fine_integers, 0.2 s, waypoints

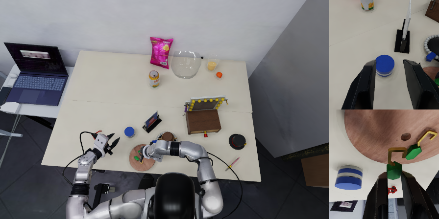R 213 167 65, 11 49 -86, -97 23 1, 15. L 256 283 174, 77 -47 -42, -52 -85 0, 31. Camera 56 42 1001, 40 2 -92, 7 -100 1
21302,16707,6475,-16660,21212,4582,1497,25643,28319,17364,23350,-6566,14895,3109

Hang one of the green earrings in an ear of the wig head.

21197,16555,6602,-16605,21250,4675,0,25635,28332,17358,23350,-6574,14901,3280
